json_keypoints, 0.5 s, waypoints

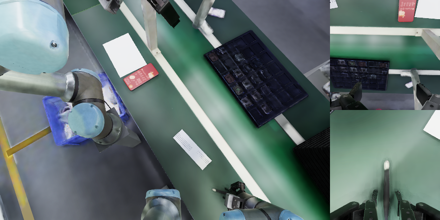R 310 -277 14, -9 11 -99, 75 66 1, 30. L 375 315 425, 49 -2 -87, 0 100 -3, 88. Camera 175 11 765, 14 22 -96, 84 -54 0
{"right": {"points": [320.5, -289.9, 133.1, 291.5, -293.4, 14.1, 328.8, -260.6, 14.4]}, "left": {"points": [316.7, 317.5, 530.0, 375.2, 368.5, 423.8, 375.4, 261.0, 426.8]}}

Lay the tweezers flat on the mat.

{"right": {"points": [320.0, -289.6, 133.3, 302.3, -283.4, 14.4, 317.4, -270.2, 14.5]}}
